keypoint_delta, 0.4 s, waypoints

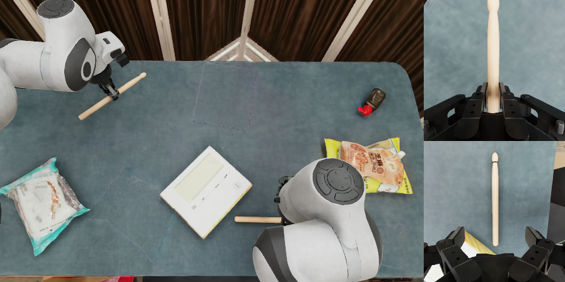R 176 712 97, 0 100 0, -3 0 -100, 85. L -295 747 452, 1 100 2, 65 1 -76, 15. Camera 858, 1 93 37, 100 -1 0

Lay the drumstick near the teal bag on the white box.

R500500500500500496500500505 L616487365494499513504500477
